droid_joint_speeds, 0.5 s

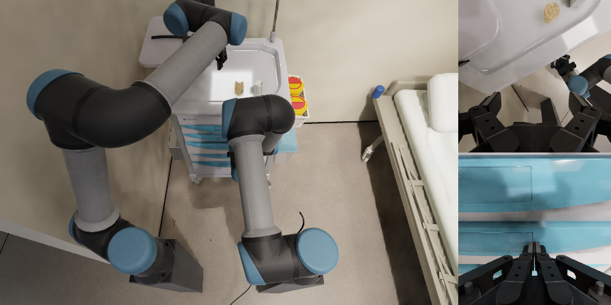R joints -171 -20 95 -40 97 -175, 619 -53 -289, 82 0 -57, 0 -100 0, 1. L joints -207 -65 69 -94 -90 3, 656 63 280, 0 0 -100, -50 -86 0, 85. Camera -123 -28 938, 51 2 -86, 0 -100 -2

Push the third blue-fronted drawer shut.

[0.00, 0.00, -0.03, 0.02, 0.00, 0.00, 1.00, 0.00, 0.00, 0.00, 0.00, 0.00, 0.00, 0.00]
